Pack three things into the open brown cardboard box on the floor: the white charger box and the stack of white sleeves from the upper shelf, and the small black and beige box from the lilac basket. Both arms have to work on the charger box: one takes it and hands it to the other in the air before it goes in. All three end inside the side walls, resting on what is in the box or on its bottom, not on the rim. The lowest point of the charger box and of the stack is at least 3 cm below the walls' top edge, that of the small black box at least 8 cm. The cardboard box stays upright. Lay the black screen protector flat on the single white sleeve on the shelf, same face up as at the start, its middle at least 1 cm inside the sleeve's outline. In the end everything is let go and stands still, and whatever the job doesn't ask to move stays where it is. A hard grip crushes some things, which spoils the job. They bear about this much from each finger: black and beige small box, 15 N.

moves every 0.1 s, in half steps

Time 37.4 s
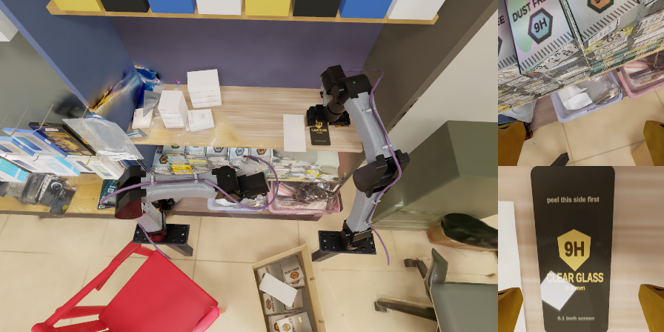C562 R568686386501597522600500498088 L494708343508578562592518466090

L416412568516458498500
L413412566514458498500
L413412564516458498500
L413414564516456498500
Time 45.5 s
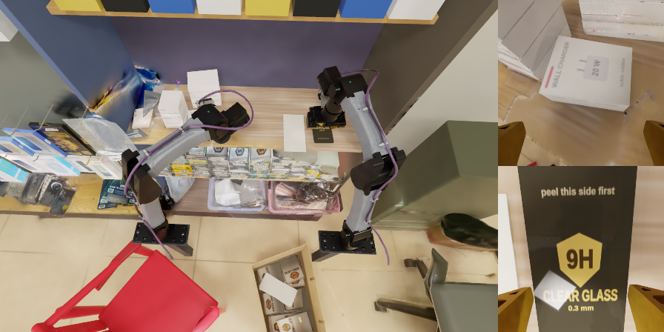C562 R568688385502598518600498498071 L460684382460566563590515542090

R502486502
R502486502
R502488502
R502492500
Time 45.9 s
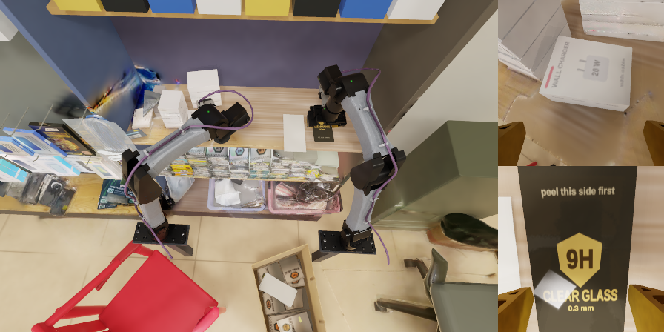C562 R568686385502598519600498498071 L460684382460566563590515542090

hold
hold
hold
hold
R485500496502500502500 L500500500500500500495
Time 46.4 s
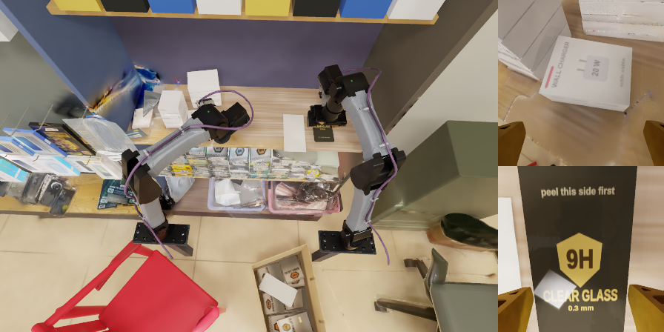C562 R568686385502598519600498497071 L460684382460566563590515542089

R468502493 L500500500500500500495
R456502489504502501500 L500500500500500500505
R446504488506504501500 L500500500500500500508
R447506488508506501500 L497504505500500498505
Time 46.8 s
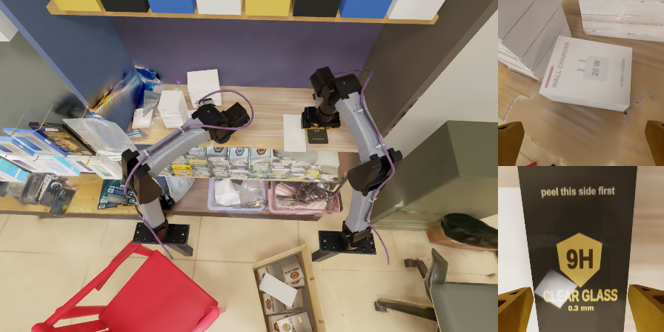C562 R561687383503598519600498497071 L460684382460566563590515542092

R452506489508508501500 L496508511498498498500
R452502493511508502500 L492512515
R451496500513506504500 L489516518498494498500
R452498502513504504500 L489518520
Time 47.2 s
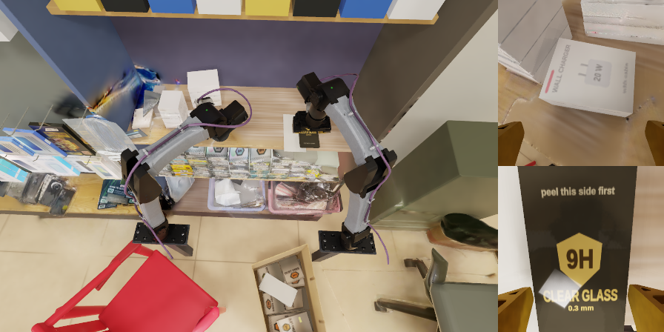C562 R554688380504598519600496496071 L459684384460567562589514543092

R454500501511504504500 L491522520
R452502504511504504500 L491526520498500498500
R450506504509504505500 L488528516498504498500
R457510509509502505500 L484528515497506496500
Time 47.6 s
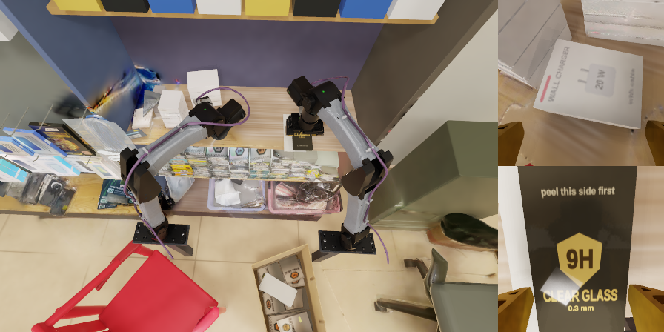C562 R548688377504598520600496495071 L457687386460568562589514543092

R463514512507502503500 L484516515501508494500
R472514517505502503500 L488510516502510489500
R478516516 L491512518504512489500
R482516515 L495514519504514489500
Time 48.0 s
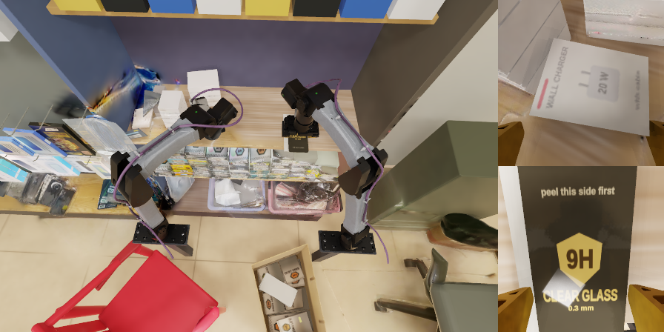C562 R545691377505598519600496494071 L455688387466569564592509538092

R484512515505500505500 L497516521504516489500
R486510512505500505500 L501514520502516489500
R487508510 L505514519502516489500
R487508510503500504514 L505512519504516489500
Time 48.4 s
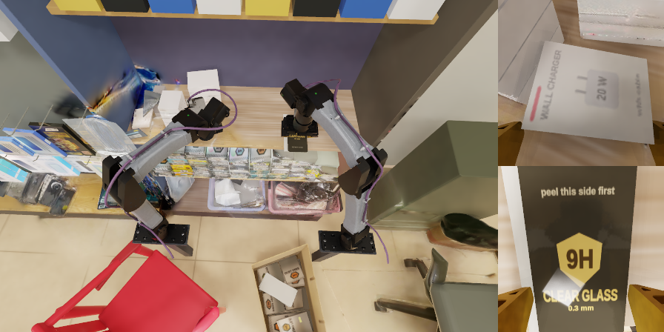C562 R545691378505598519600496493073 L454690389474570567595505532092

R489508510503498504514 L507512517504516489500
R489508510503498504510 L508508515504512489500
R489508508 L508504513503508493500
R491498506505498503500 L509506509503504493500
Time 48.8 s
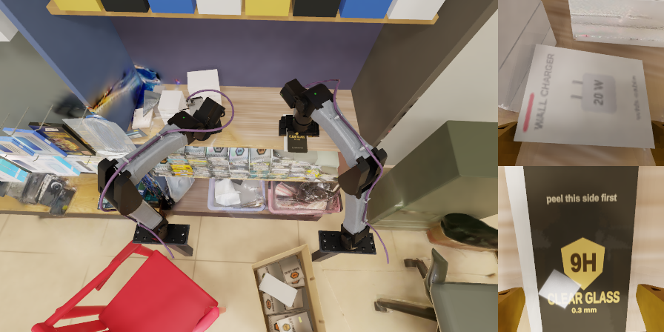C562 R544692379504598521600497493084 L455690390480570568596502527093

R494486503507498503500 L505506507
R494472491510498500509 L505506507
R497464482512498500509 L505506505
R501458478514500500505 L505504503
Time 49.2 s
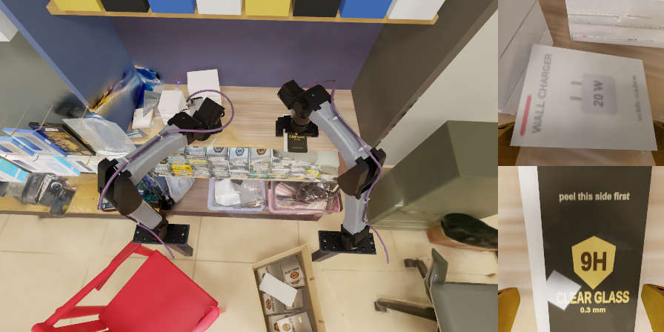C562 R542692378504598522600497495092 L455691391481570569596500526093

R506452477514502502500 L504502501
R511448480515504504500
R513446482515504504500
R513452480514502502500
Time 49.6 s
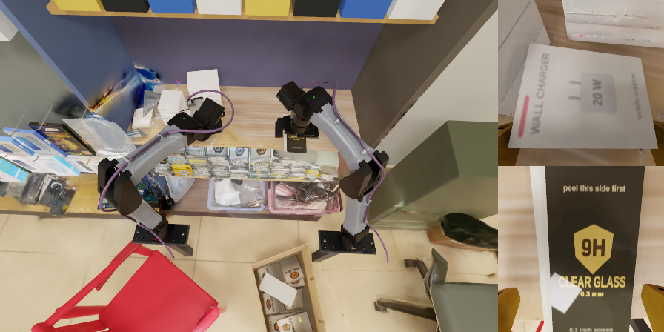C562 R541689376504597525600498494092 L456691391482570569597499526093

R513456478514502500500
R513456478512502500500
R512458484512502502500
R514462488511502502500
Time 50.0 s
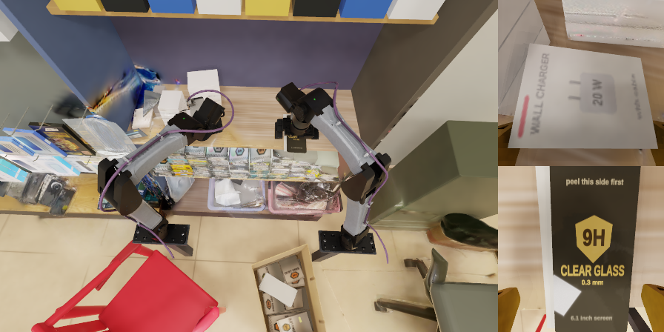C562 R541687374504596527600497495092 L456691391482570569597499526093

R515464490511502502500
R515466490511502502500
R515468490509502503500
R513468492509502503500
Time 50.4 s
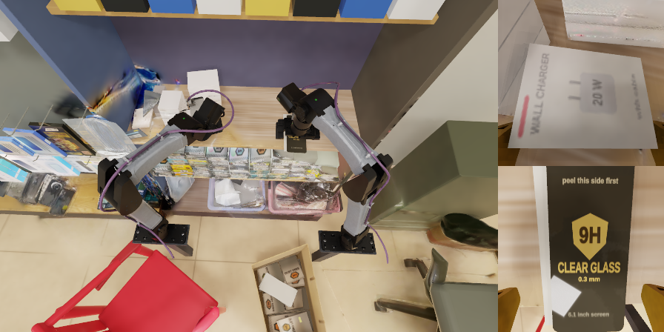C562 R542686374504596528600497494092 L456691391482570569597499526093

R509470494509500503500
R507480495
R504492497
hold
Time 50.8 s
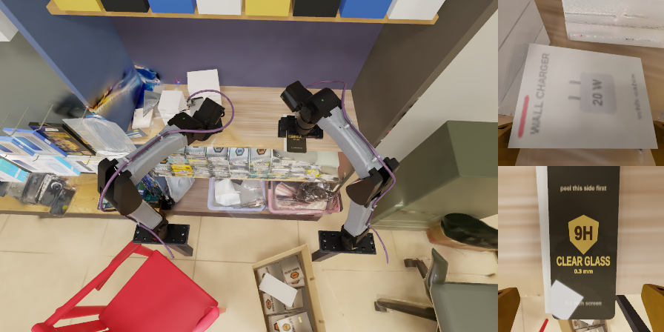C562 R543682373503595532600499494092 L456691391482570569597499526093

R498506500
R498506500
R498504500
R500504500
R500504500
R500504500
R500504500
R500504500
R500504500
R500504500
R500504500
R500504500
R500504500
R500504500
R500504500
R500504500
L496500503
R500504500 L495500505
L495500505500500502494
L495500505500500502494
L497500505500500500487
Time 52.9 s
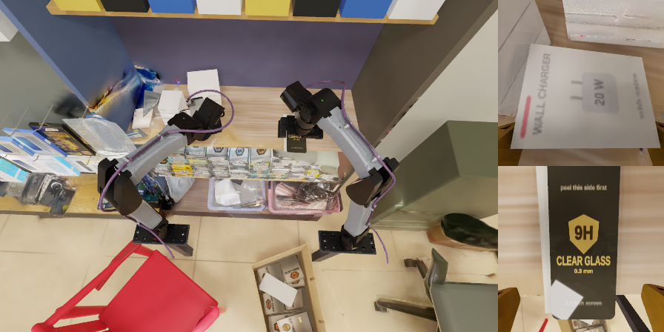C562 R543682373503595531600499494092 L456691391482570569597499526087

L497500505500500500487
L497500505500500500487
L497500505500500500487
L500500502500502500494
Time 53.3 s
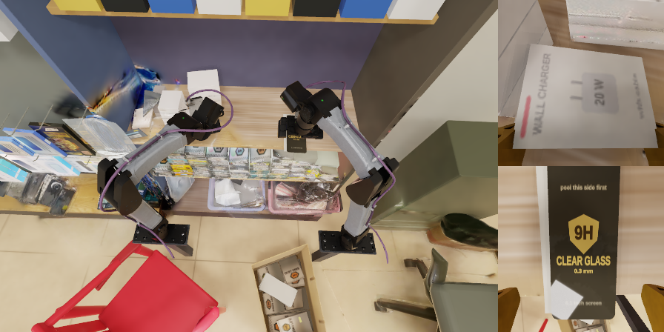C562 R543683373503595531600499494092 L455691391481570569596499527083

L502500502500502500494
L504500501500502500494
L502500502500502500504
L510498498
L520496497
L525494494
L529492493
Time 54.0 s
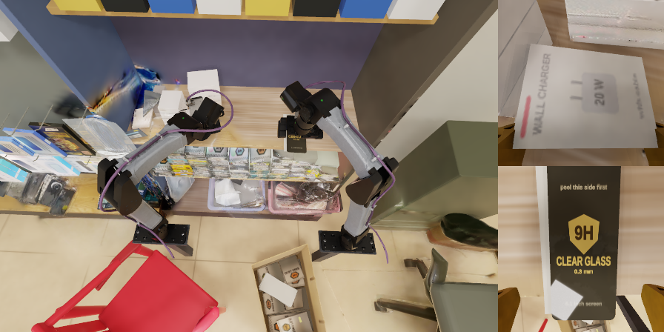C562 R543683373503595531600499494092 L456691391482570569597500526083

L534488486
L534484485
L529484479
L525482476500492502500
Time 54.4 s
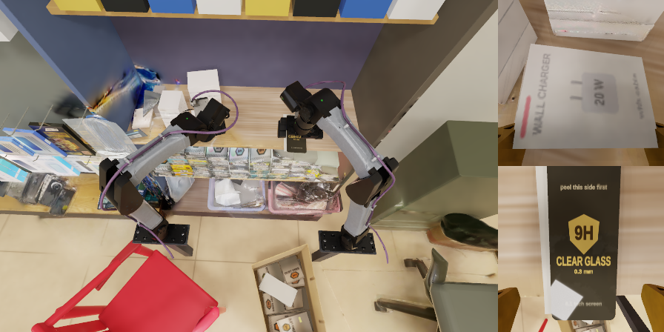C562 R543683373503595531600499494092 L461689388485571569597498523083

L518480473501492504500
L510482474501490506500
L504484477503490506500
L500488486503490506500
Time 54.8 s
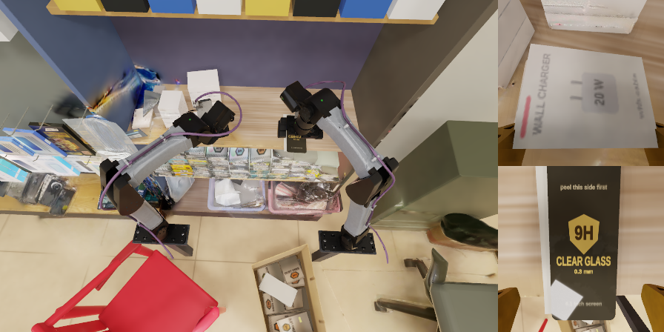C562 R543683373503595531600499494092 L464687384486571569597498522083

L499484482503490506500
L502476475505490503500
L503476479505492503500
L500482488505492503500
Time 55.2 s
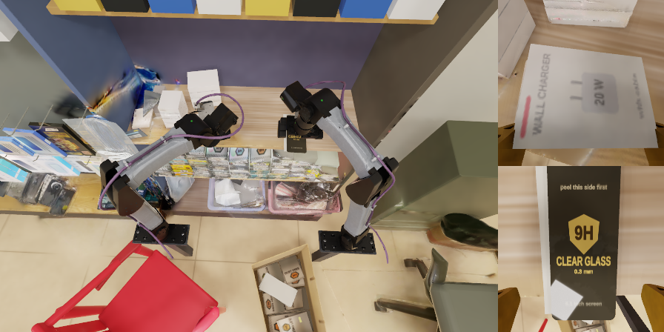C562 R543683373503595531600499494092 L465685380485572568597499522083

L493486497505490505500
L492488501505490505500
L494488501505492503500
L496490501505492503500
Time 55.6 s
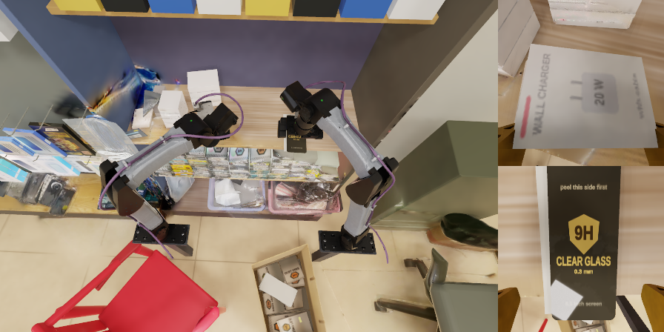C562 R543683373503595531600499494092 L465684380484571568597499524083

L498492502505494503500
L498498502503496504500
hold
hold
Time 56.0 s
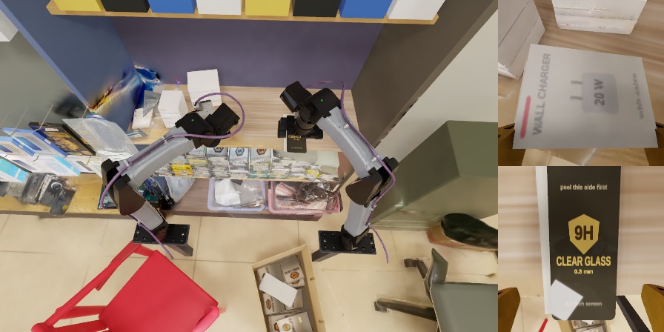C562 R543683373503595531600499494092 L464683380481570569596500527083

hold
hold
hold
L510494474500504500500
L517488451502508500500
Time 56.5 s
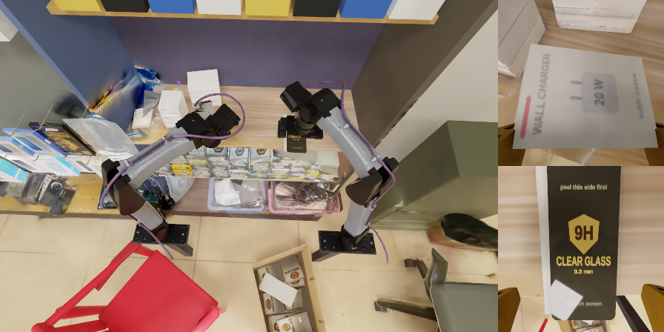C562 R543683373503595531600499494092 L465683379481570569597500526083

L523484428504512497500
L517480418505512495500
L506482412505510495500
L498492411506508497500
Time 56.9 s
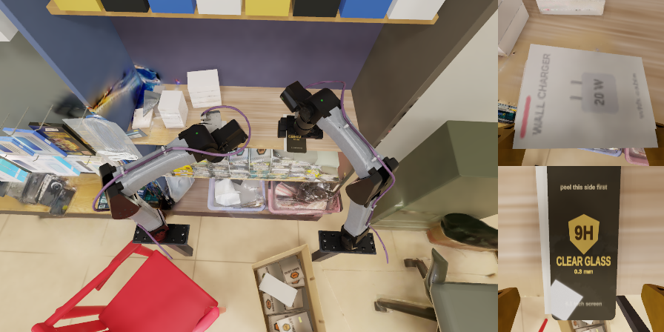C562 R543683373503595531600499494092 L473681366490568573599497516083

L498508413504508499500
L499518417502508502500
L500530423502508502500
L501538429502506500500
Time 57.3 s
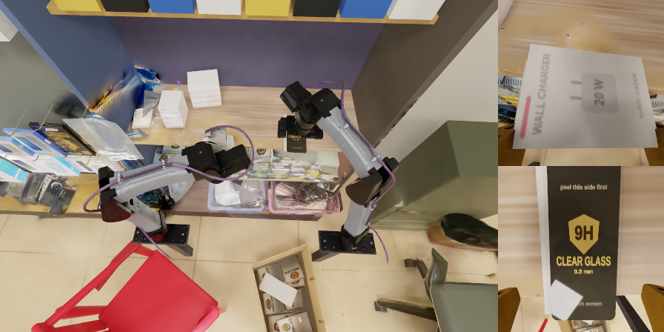C562 R543683373503595531600499494092 L478683353497567574600496507083

L500548435502506500500
L501554441502504500500
R490498477502500502500 L502558449502504500500
R478496453505500503500 L507560452502504498500
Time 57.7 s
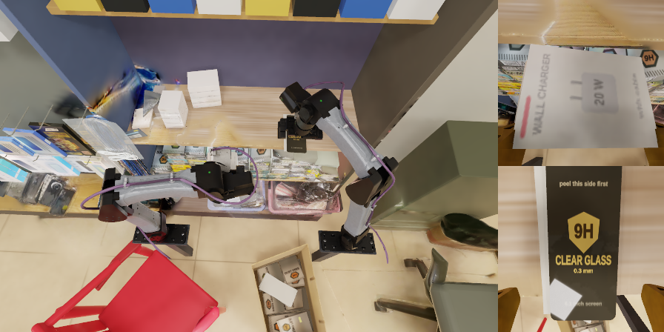C562 R543685371505596529600497495092 L480692342499567574600499502083

R469492432509502507500 L511564456502504498500
R466468426518504513500 L515568457502504498500
R471460432525508518500 L520574458502504498500
R472468440527510520500 L520580460502504500500
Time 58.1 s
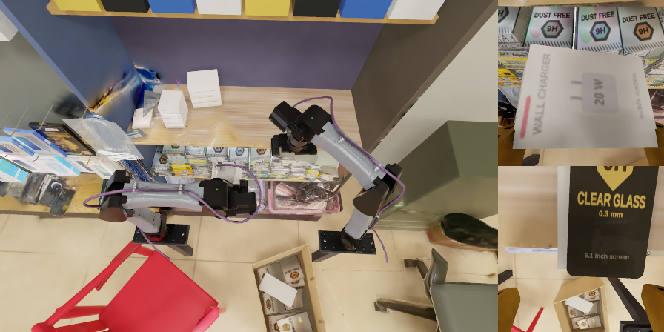C562 R537687357503596529600497499092 L484702334503568574600498497083

R470492448525510518500 L520582460502504500500
R465506455523510519500 L518582461502504500500
R460518468524510521500 L516582463500504500500
R457522474524510523500 L514582463500506500500
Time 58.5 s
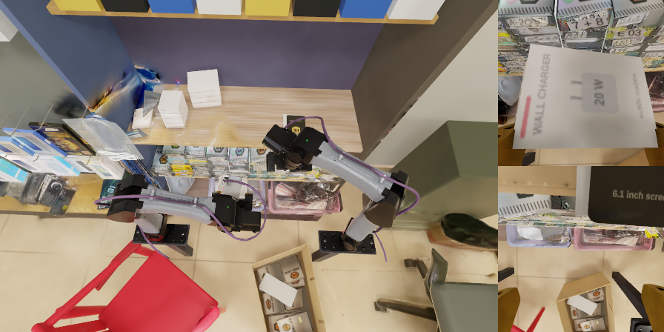C562 R532694346501595532600498501092 L488713327506568573600499493083

R455524483524508525500 L514582461500506500500
R449524488524506525500 L512584460500506500500
R448526494522506525500 L512584460500506500500
R447528496520506525500 L508586460500506500500
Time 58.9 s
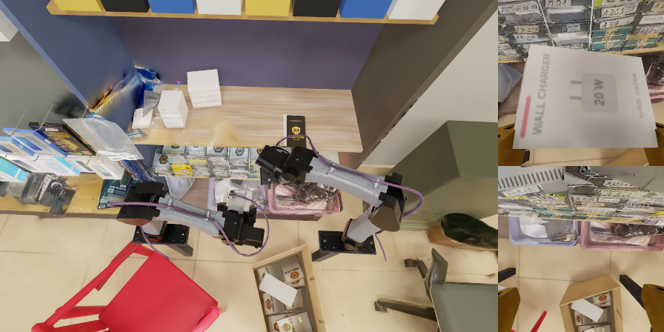C562 R527705341498594535600501503092 L492725320510568573599499488083

R447530498516504524500 L508584460498506500500
R445532499512504522500 L506586461498506502500
R443536499505504519500 L506586461498506502500
R443548497497506517500 L502588461498506502500
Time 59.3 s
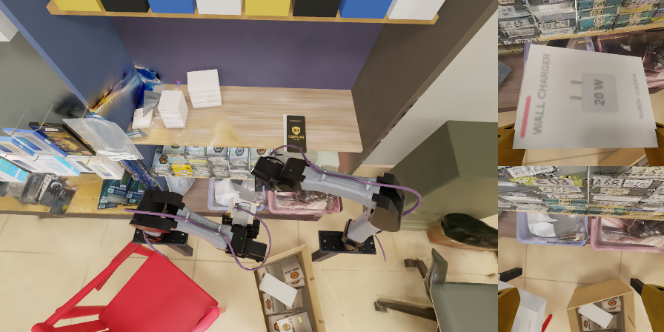C562 R521713338494593537600505504092 L496736313514567573599498483083

R442560491485508510500 L500588462498506502500
R442566481473510508500 L498588462498506502500
R443560471463512508500 L498588462496506503500
R439548463457514511500 L496588462497508505500
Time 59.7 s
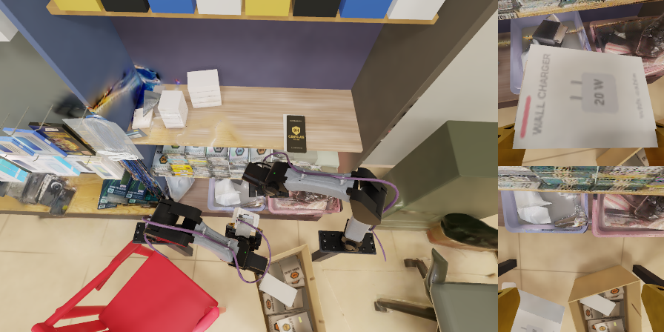C562 R516726335498597523600502500092 L499748306518567572598498478083

R441534461455518513500 L496588462497508505500
R450532455453520511500 L498588460497508505500
R463536447451522508500 L498582462496506503500
R471542442448522506500 L502574463494506501500
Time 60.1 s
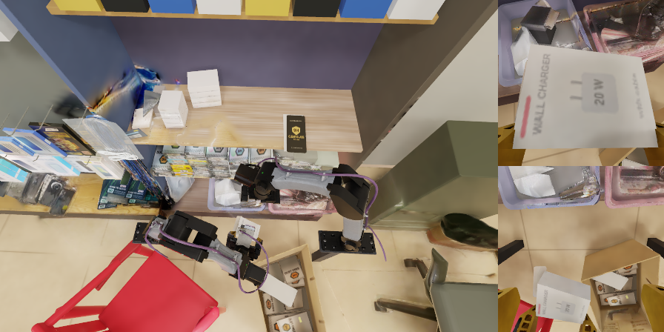C562 R510735329496600502600504492092 L499761299520567571596499473083

R476544437448526504500 L502548475494502499500
R478542439450526504500 L498528486494500501500
R481524454462522504500 L493514495494498503500
R479522459466522505500 L488512500495498505500
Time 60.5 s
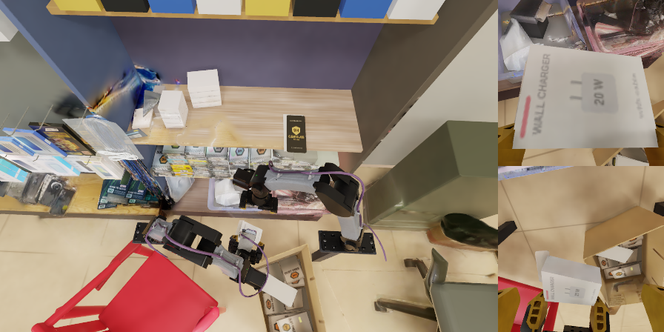C562 R509743322497598483599500483092 L501764297523567570596496472084

R478522461473522506500 L484514501497500507500
R480526463474520504500 L484514501497500509500
R485526466476518502500 L482512503497500509500
R487522470480516501500 L482512503499500508500
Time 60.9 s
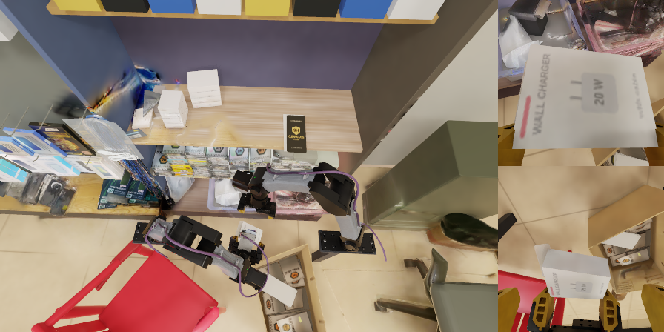C562 R507746318495596473597499476092 L501765296523568569596496472084

R487518472482514503500 L485510504499500508500
R488514474484512502500 L485508506501500506500
R488514474484512501500 L487504506
R488514474486510500500 L493502505
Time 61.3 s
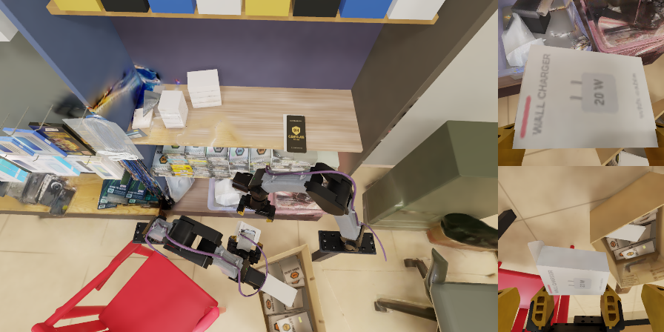C562 R506749316493595469596498472092 L500766297521569569596498473084

R490514473486510500500
R492512473486510500500
R492508477488508500500
R495506483490506500500
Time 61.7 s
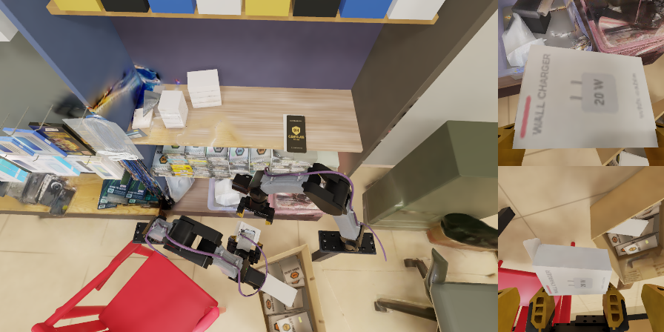C562 R505750314492594466595497470092 L499766297521569569596498473084

R496504485492506499500
R496502486492504499500
R498502486492504499500
R498502486492504499500
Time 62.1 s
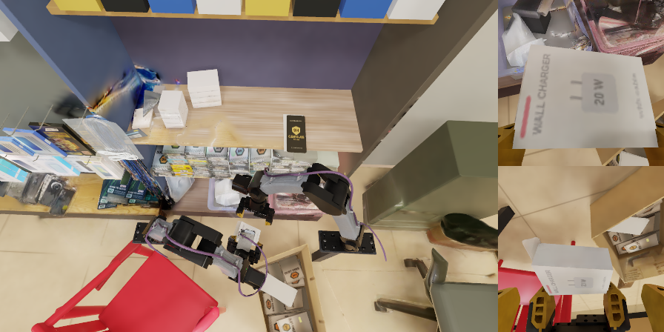C562 R505751314492593465595497469092 L499766297521569569596498473084

R498500488494504501500
R499500492
R499500494
hold
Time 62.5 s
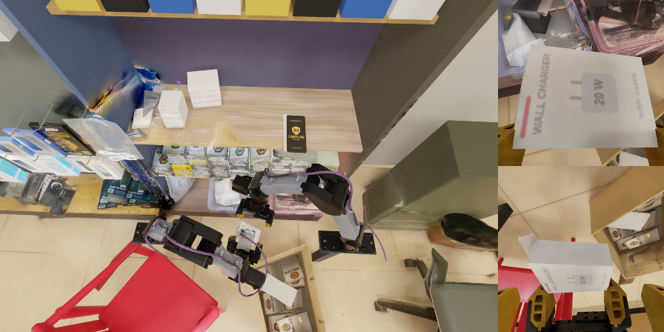C562 R505751313491593463595496468092 L499766297521569569596498473084

hold
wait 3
R493508495500496500500
R486516490500492500500
R482526487500492500500
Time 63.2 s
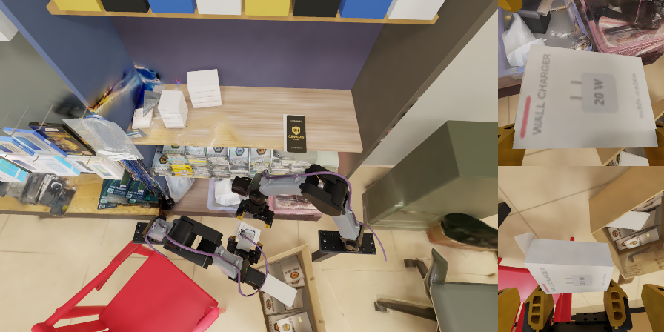C562 R505753311493592462595495469092 L499766297521569569596498473084

R478530487500492502500
R477526494503494504500
R477522496503496506500
R479522497503498506500
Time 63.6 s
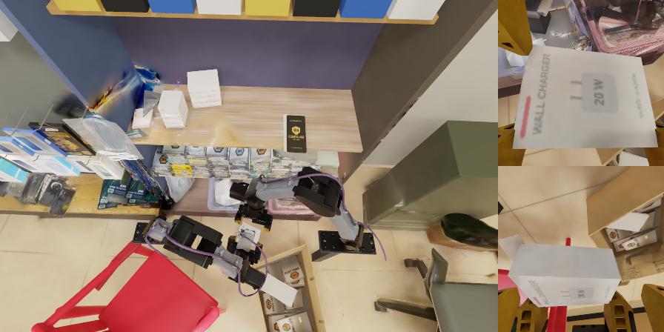C562 R503757308494592462596495472092 L499766297521569569596498473084

R481524497
R488520498
R491520497
R495520497
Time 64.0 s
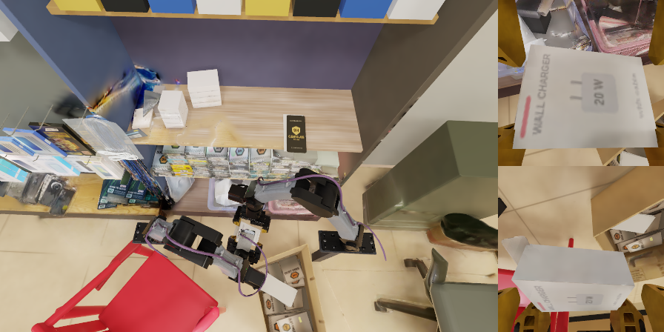C562 R501759308492593463596497472092 L499766297521569569596498472084

R497524494
R499526494
R499524494
R499524494
